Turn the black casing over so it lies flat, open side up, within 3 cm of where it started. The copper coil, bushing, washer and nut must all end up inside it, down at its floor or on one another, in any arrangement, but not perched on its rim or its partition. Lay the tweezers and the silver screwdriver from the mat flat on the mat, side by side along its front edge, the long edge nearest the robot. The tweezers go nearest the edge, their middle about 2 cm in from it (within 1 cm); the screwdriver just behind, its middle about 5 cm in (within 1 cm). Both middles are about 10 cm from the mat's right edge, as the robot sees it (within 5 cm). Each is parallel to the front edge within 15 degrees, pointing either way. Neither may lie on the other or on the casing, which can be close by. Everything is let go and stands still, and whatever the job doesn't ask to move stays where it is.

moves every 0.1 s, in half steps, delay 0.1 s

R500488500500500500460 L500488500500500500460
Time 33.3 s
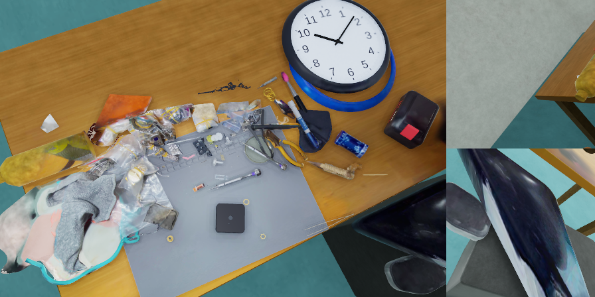C571 R678657242493561579400501491150e690650151 L408660237489537592599502511151e376641158

R500476500500500500460 L500476500500500500460
R500478500500500500471 L499478501500500500466e469478494
R499480501500500500473e494498483 L500478503500500500468e459472487
R499478501e495498480 L500476497
R501480499 L500472500
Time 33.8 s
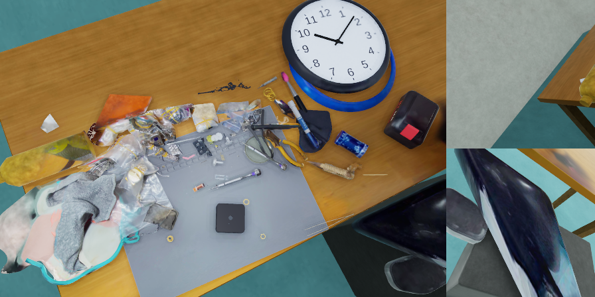C571 R678651242494561579400501491083e690650150 L408654237489537592599502511080e371637158

R499478499 L500472500e470474496
R499476499 L500472500e460468488
R500486500 L499488499
hold
hold
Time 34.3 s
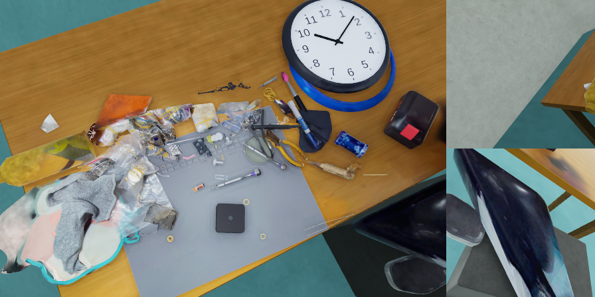C571 R678647242494561579400501491083e690650149 L409649237489537592599502511080e366633159

hold
L504500504501502501500e503500503
L517500520507506504500e506502514
L535502538513510507500e512500530
L552500553515514510500e518498547
L565494566521520516500e521492561
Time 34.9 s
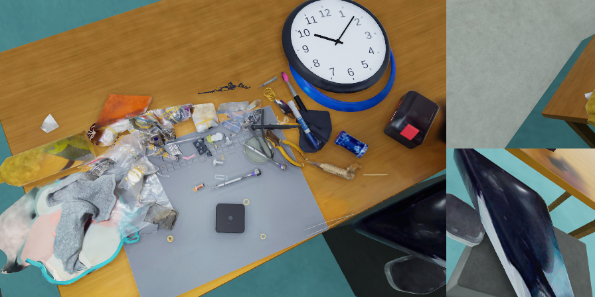C571 R678647242494561579400501491083e690650149 L415649245494529596600507504080e369632165

L576486574527526521500e523486569
L584478577531528523500e526478575
L588468579537530526500e528472577
L588460576541534533500e528462577
L587450571544534536500e526452575
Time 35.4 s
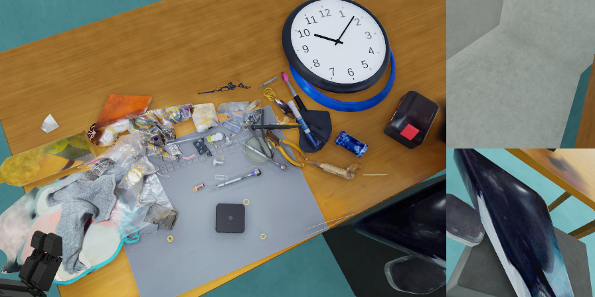C571 R678647242494561579400501491083e690650149 L438643266519499598592534483080e375626183

L581442566545534534500e523448569
L573436557546534536500e521444561
L562434549545530537500e518442552
L551438540541528536500e515444544
L541442533537524531500e511448534
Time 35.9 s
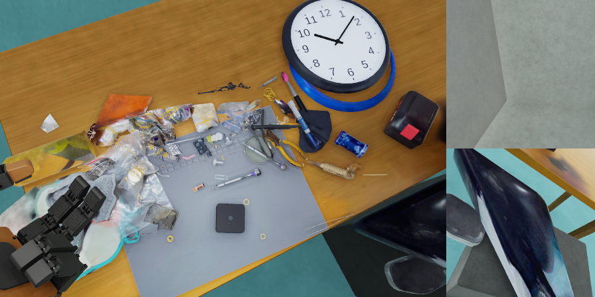C571 R678647242494561579400501491083e690650149 L456628280552473581568571480080e380613198

L532450524531518526500e507456524
L521464516521514519500e504468516
L511478509513508510500e503482509
L504490504506502503500e500494503
hold
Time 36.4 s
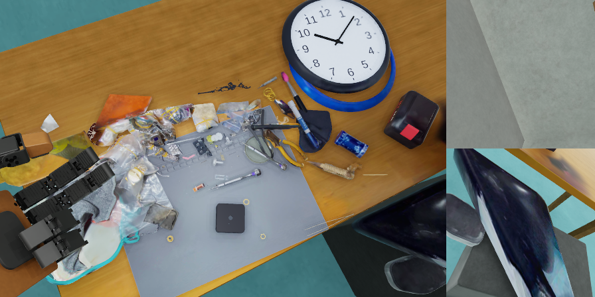C571 R678647242494561579400501491083e690650149 L461620284565468569555583487080e382605203

hold
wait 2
L501502501501502501500e501500501
L507504504504504504500e504502501
L514506511510506507500e507502501
L522508517515510513500e510504504
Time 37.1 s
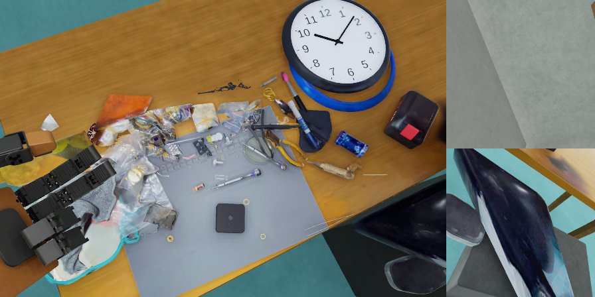C571 R678647242494561579400501491083e690650149 L462620286568467566552585489080e383605203

L530514519520516517500e513506504
L538514519524520521500e514506503
L544516519528522526500e518506504
L552518516532528530500e520508506
L561520510536532537500e523508506
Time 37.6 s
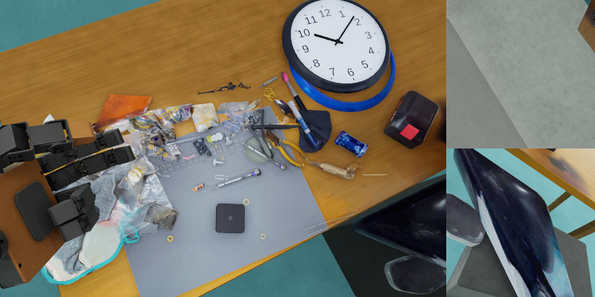C571 R678647242494561579400501491083e690650149 L473624291586472542529596504080e387607204

L568522503539536540500e524506507
L574524495541540544500e523506506
L576526486545542548500e525506506
L581526479549546553500e525504506
L582530470550548557500e527502507
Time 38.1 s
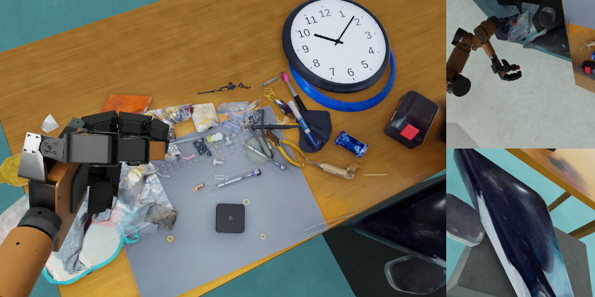C571 R678647242494561579400501491083e690650149 L491630290600503502497593536080e392608206

L582532461550550557500e527500507
L580532455553550557500e524500507
L574532450556550557500e525498509
L570534445557550558500e525498509
L564532445556548557500e525498509
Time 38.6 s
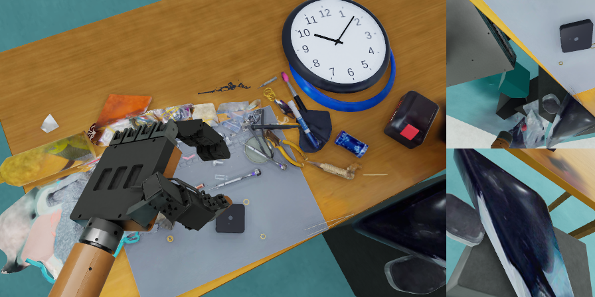C571 R678647242494561579400501491083e690650149 L514640277569568476483547586079e400608208

L558528445556546554500e525496509
L553526448556542549500e523494509
L546524449552540544500e521494507
L540520452548536540500e517494506
L533514459544532533500e516494504
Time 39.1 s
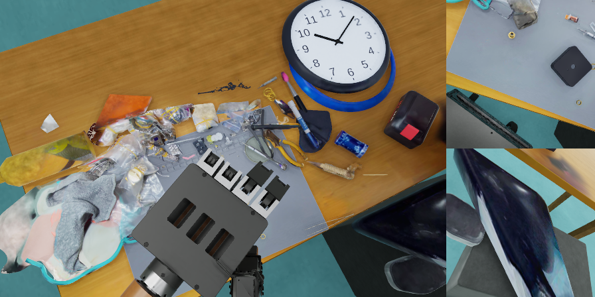C571 R678647242494561579400501491083e690650149 L527647263524597502511495599080e405607210

L529512463538528527500e513496504
L521510470531522520500e511496503
L516506479523516514500e508496503
L509504489513508510500e504498501
L504500496e501500501
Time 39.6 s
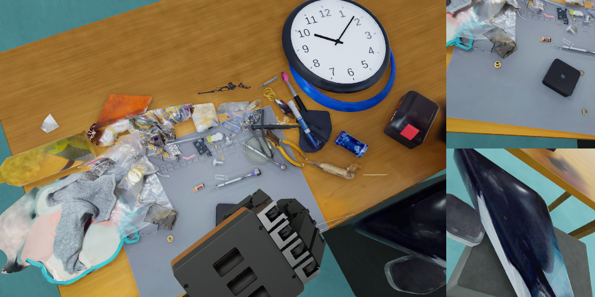C571 R678647242494561579400501491083e690650149 L532650257508597525532474591080e408606211

hold
hold
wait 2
R483500514501492501500e500502508
R435496550507474504500e501506533
R373490588513452510500e501510566
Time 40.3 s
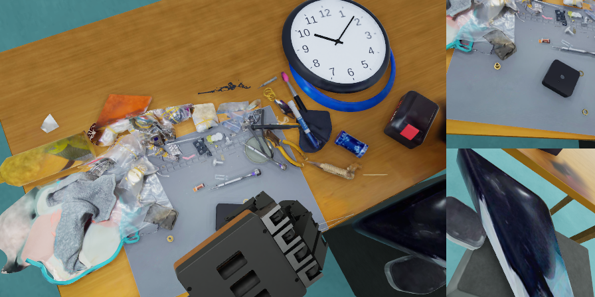C571 R671647247485559579402500482083e690650155 L532649256508597525532474591080e408606211

R318484606515432513500e502508593
R279480603515420510500e502502613
R260482587511414509500e498494626
R265492566507414507500e496482630
R289506545501420504500e496470627
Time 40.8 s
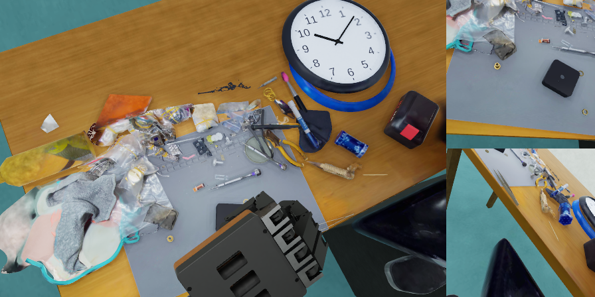C571 R612644272426546549442495419083e690649181 L532649256508597525532474591080e408606211

R327520532496430499500e498460617
R371530529492444494500e499456602
R413532529490458493500e499458582
R447524526492472494500e500464559
R476516518493486496500e500478534
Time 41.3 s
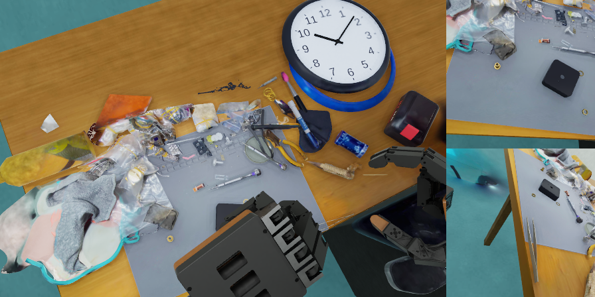C571 R580651279414550505487487402083e690640205 L532649256508597525532474591080e408606211

R493506507497494497500e501492513
R500500503
hold
hold
hold
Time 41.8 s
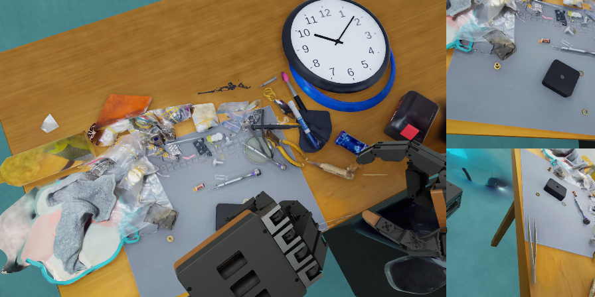C571 R579652280414552502489486402082e690638209 L532649256508597525532474591080e408606211

Le499504499
L501502504504504501500e499504499
L504504510508508506500e500502500
L506506517513508510500e503502500
L507506521514510511500e504504499
L505508523517514514500e504504499
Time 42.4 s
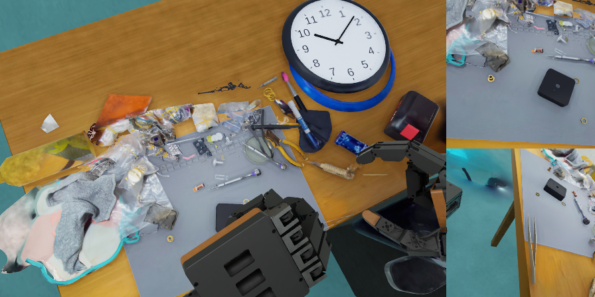C571 R579652280414552502489486402083e690638209 L534650259504594533540468586080e409607211

L504510527520516517500e504504499
L501514530522516520500e507506499
L500516531522518520500e507506499
L498520530522520520500e507506499
L494522528524522521500e508506500
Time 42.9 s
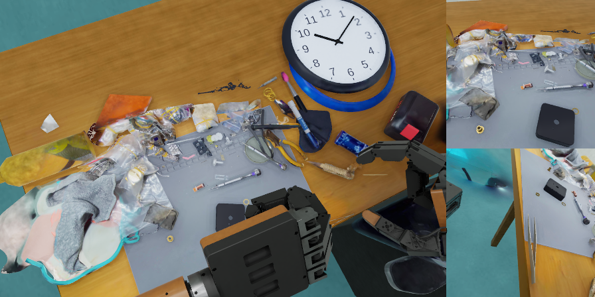C571 R579652280414552502489486402083e690638209 L534654267494585553561461569080e410608211

L490526527524524521500e507506499
L484528527524524521500e507508499
L481530521520522520500e507506499
L480532517520524520500e508506500
L477532511518524519500e508506500
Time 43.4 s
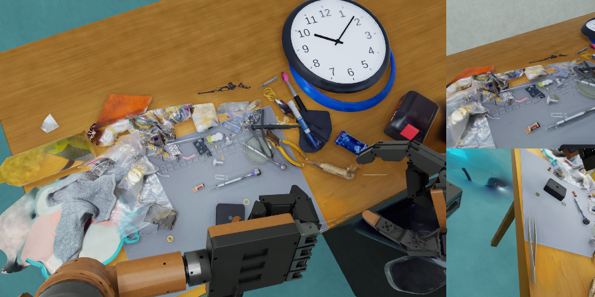C571 R579652280414552502489486402083e690638209 L530662273494569572583463543080e412610210

L474532508517524517500e507506499
L475532503513524516500e508506500
L473530498510522513500e507504499
L475528494508520511500e506504500
L477526491507518510500e506504500
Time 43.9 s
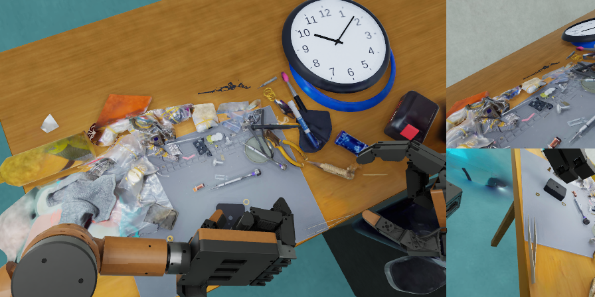C571 R579652280414552502489486402083e690638209 L523670273502559581594472519080e414611210

L480520491506516506500e506504500
L482516493503514506500e506502500
L486512494501510504500e504502501
L494506497e500500500
Le500500500
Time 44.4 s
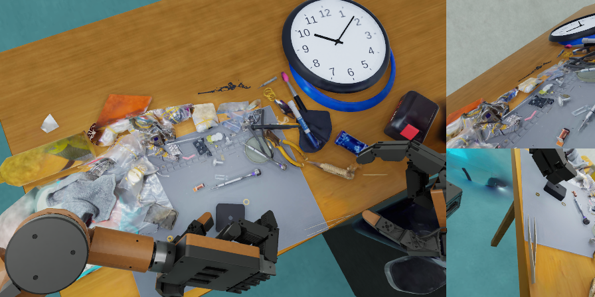C571 R579652280414552502489486402083e690638209 L519674271508557582597475507080e415612210

hold
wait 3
L500512500
L500522500
L500526500
L500526500
